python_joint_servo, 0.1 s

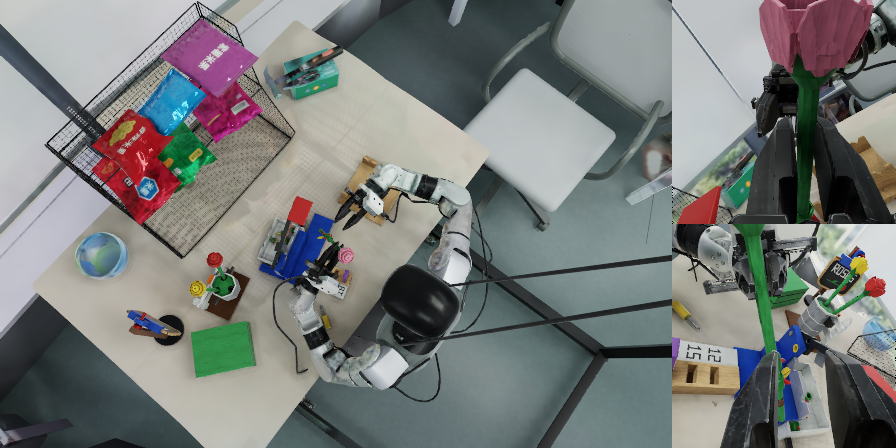R joints -40 -67 24 4 47 -22 66, 280 -90 211, 13 96 -23, 84 2 54, 25. L joints -34 24 -20 3 -26 -30 -57, 247 -33 215, 0 -96 29, -80 -17 -57, 9. Camera 93 189 1331, 17 -23 -96, -80 -60 0
right.servo_j([-0.696, -1.176, 0.416, 0.074, 0.818, -0.390, 1.155])
right.gripper.move(0.025)
left.servo_j([-0.596, 0.412, -0.349, 0.053, -0.450, -0.526, -0.992])
left.gripper.move(0.009)

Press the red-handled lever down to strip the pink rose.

right.servo_j([-0.733, -1.225, 0.414, 0.023, 0.881, -0.183, 1.006])
right.gripper.move(0.026)
left.gripper.move(0.000)
